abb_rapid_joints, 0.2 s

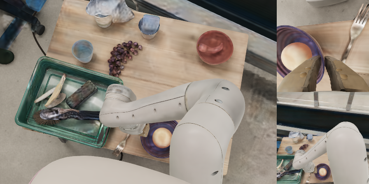R joints 19 37 51 114 -34 68 -81, 384 41 55, -4 -31 -95, 11 94 -31, 7. Camera 146 10 1307, 30 6 -95, 20 -98 0
MoveAbsJ [19.0,36.8,51.4,113.6,-33.8,68.1,-81.2], vmax, fine, tool0;
g_MoveTo 6.5;

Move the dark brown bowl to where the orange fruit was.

MoveAbsJ [19.1,37.1,51.3,113.5,-33.9,68.0,-80.7], vmax, fine, tool0;
g_MoveTo 32.0;
